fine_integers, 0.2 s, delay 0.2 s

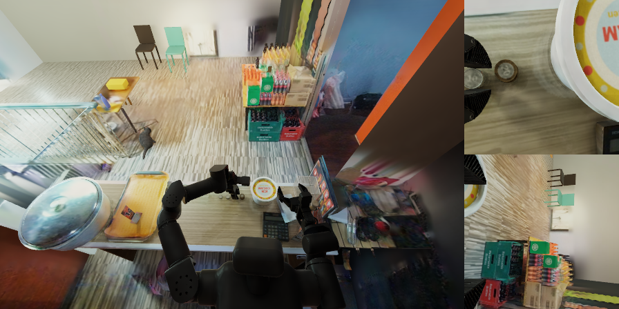R 478 -222 219, 96 14 -25, 15 -99 1, 105. L 502 66 42, -4 -26 -97, -98 18 0, 26. Camera -42 60 1149, 62 3 -78, 1 -100 -3
47768,-22225,21929,-24126,-1911,-18692,10520,50250,6626,4180,18761,-22516,2506,2565

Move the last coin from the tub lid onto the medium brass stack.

47768,-22225,21928,-24127,-1911,-18692,10520,50271,6772,3709,18795,-22497,2518,2118
